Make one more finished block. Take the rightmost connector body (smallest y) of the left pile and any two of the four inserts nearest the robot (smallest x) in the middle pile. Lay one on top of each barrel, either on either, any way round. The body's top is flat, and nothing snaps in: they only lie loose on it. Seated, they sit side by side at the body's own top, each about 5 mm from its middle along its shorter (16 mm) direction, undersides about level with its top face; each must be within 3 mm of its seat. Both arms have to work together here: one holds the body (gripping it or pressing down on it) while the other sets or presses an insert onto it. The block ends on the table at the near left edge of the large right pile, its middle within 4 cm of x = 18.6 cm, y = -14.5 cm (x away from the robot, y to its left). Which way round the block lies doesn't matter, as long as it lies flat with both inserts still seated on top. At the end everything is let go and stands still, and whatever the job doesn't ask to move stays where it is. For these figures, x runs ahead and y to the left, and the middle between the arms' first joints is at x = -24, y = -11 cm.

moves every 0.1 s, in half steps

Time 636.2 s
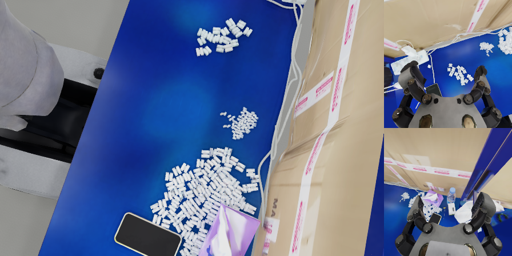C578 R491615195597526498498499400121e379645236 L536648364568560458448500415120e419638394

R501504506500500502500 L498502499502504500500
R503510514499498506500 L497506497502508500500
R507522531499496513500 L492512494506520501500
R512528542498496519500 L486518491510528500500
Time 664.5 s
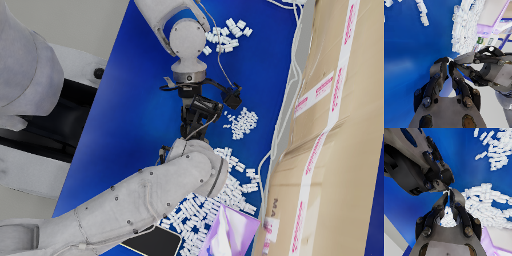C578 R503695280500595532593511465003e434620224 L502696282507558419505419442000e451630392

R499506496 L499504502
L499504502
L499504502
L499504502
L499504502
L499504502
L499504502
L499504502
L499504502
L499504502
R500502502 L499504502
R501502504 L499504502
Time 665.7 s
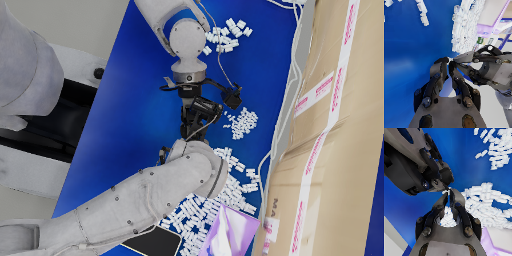C578 R503695280500595531593511465003e434620224 L502696282507558419505419442000e451630392

L499504502
L499504502
L499504502
L499504502
L499504502
L499504502
L499504502
L499504502
R498500500500500500514 L499504502
R498500500500500500508 L499504502
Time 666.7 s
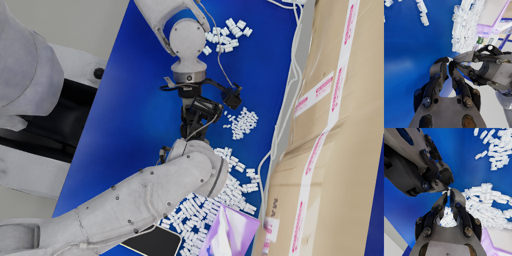C578 R503696280500595531593511465008e434620225 L502696282507558419505419442000e451630392

R500496500 L499504502
R502494501 L499504502
R502486501 L499504502
R504476501e509480487 L499504502
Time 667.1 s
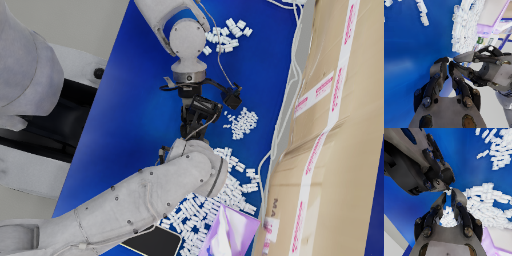C578 R502694281500595532593512465011e434620224 L502696282507558419505419442000e451630392

R506470501e511476485 L499498502
R507470496 L499492502
R504478499 L500484502
R504486501 L502476501
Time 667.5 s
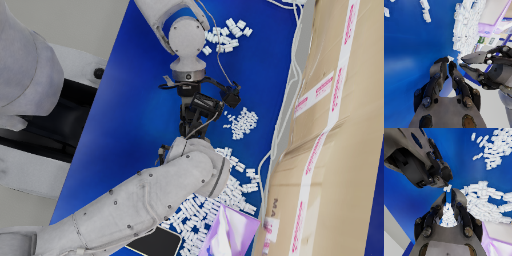C578 R503690280500595531593511466011e435617222 L501695283507560420506420441000e451630394

R504492501500506498500 L508468517
R507494503500514498500 L510466535
R513500509499528496500e499498496 L517460570
R520502516497540495500e499504502 L518452592
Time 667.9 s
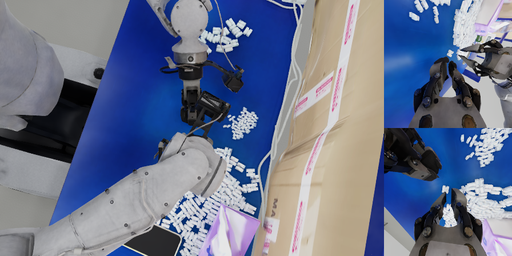C578 R505690281507595530586509450011e435618222 L503690294506560420506420441000e450626402

R530504522497546495500 L524448609
R535504533499550494500 L522446612
R537506536501550494500 L523448614500500498540e473456568
R537506534501550494500 L523448614500500498540e472456562
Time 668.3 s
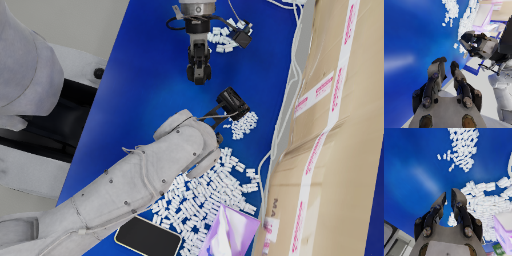C578 R513692285521595522562504422011e435620228 L506681318506560420506420441020e446617418

R536506532499552494500 L524450611497498497540
R535506535499550494500 L524454609499498496540
R530504532501540496500 L517464590500500498540
R525504527501534496500 L516472574500500498540
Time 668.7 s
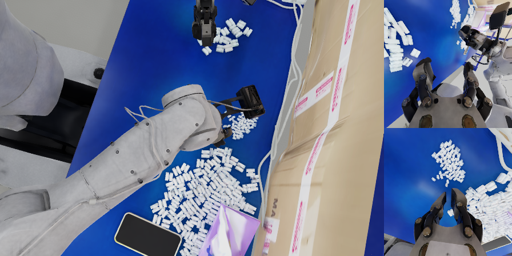C578 R520693290531594511532501405011e437623237 L509673339506559420506420441079e442607427

R519502518500524498500 L512482549500500498540
R510502516502512500500 L511488530500500498535
R508498506502506500500 L506492509498500499520
R503498503 L506492501498500499507
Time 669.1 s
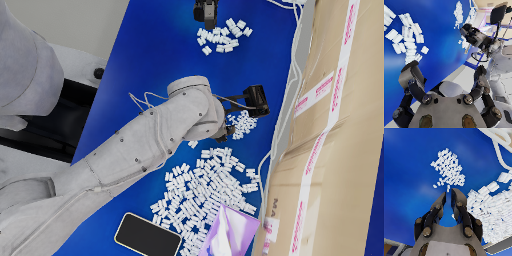C578 R522694292533594509524501403011e438623241 L510673345506560420506420440119e442604430

R501498504 L505492495
R500496502 L505490495
R500496502 L505490495
L505490495
L505490495
L505490495
L505492495
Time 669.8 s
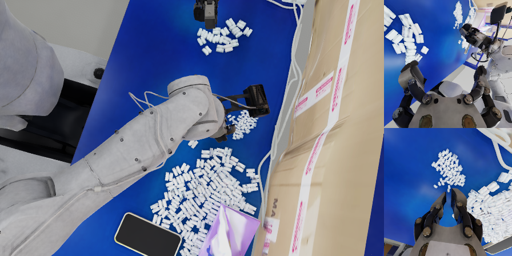C578 R522694293533594509524501403011e438623241 L511672345506560420506420441120e442604430

L503494495
L501496496
L501496498
L501496498
L501496496
L501496496
L501496498
L501496498
L501496498
L501496498
L501498498
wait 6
R500506502
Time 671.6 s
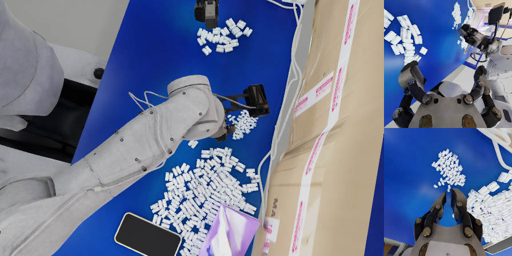C578 R522694293533594509524501403011e438623241 L511672344507559420505419441120e442604429

R500512502
R500516502
R499518502
R499514502
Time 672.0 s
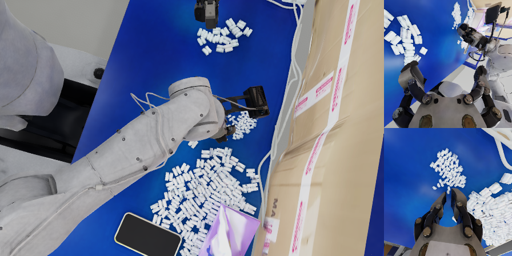C578 R522696293533594509523501403011e438623242 L511672344507559420505419441120e442604429

R499510502
R499508502
R499506502
R499504502
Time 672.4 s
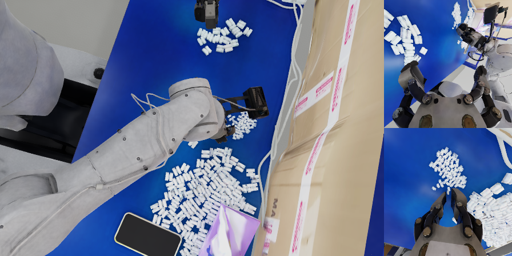C578 R522697293533594509523501403011e438623243 L511672344507559420505419441120e442604429

R499504502
R499504502
R499504502
R499502502
R499502502
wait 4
R500502502500500500489
R500502502500500500489
hold
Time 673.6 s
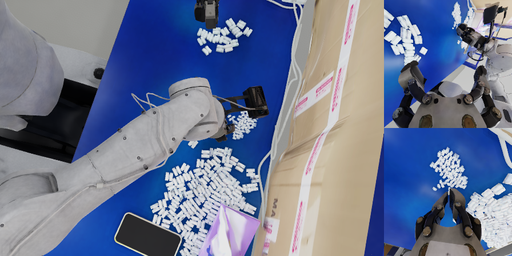C578 R522697293533594509524501403003e438623243 L511672344507559420505419441120e442604429

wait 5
R498488499
R498476499
R502470500
R506468499
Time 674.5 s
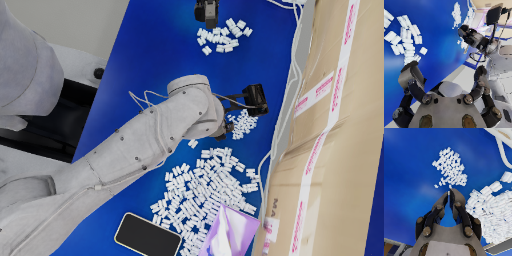C578 R521694293532594509524501403003e438623242 L511672344507559420505419441120e442604429

R505478497
R505488497
R503494497
R504494499
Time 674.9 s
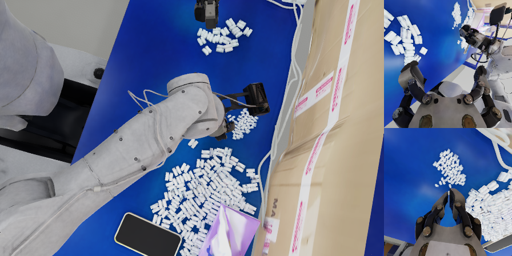C578 R522692293532594509524501403003e438623241 L511672344507559420505419441120e442604429

R504494499
R502496500
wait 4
R486498491500512500498
R469500483500524500498
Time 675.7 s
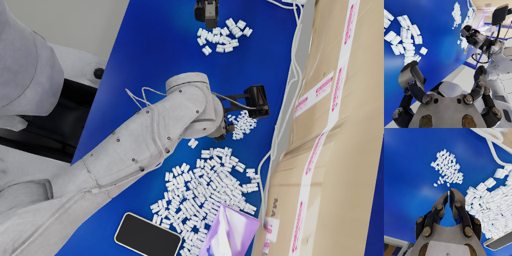C578 R520691291534594507517501401003e437623239 L511672344507559420505419441120e442604429

R441506477500536500498
R421506471500548500498
R415508473500548502498
R418508474500546502498
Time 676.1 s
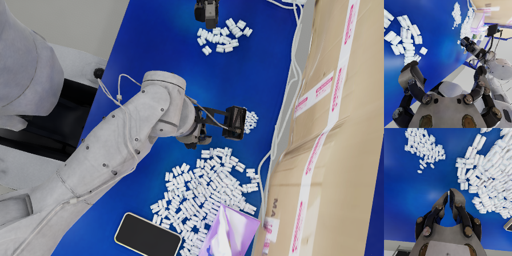C578 R507691284535594494483499401003e429630235 L511672344507559420505419441120e442604429

R438506482500532500498e403578552
R445510493507530503498e412566560
R464512504507516504498
R487506507
